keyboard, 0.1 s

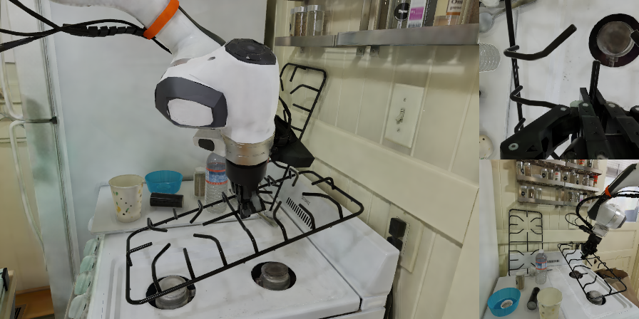R 26 313 601, 3 91 42, 40 37 -84, 8. Camera 460, 2 32 95, 100 -5 0

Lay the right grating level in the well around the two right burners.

> a4 f12 s1 k1 j3 x8
